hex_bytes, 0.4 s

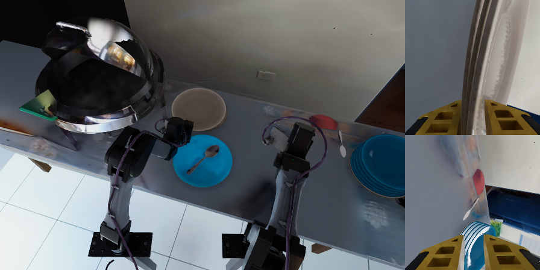R 349 713 457, 47 58 66, 33 -81 48, 14. L -39 896 660, 37 45 81, 17 -89 42, 15. Camera 941, 2 83 56, 100 -2 0

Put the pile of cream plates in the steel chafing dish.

800800800800800800DC767D84354E91776682EFFF
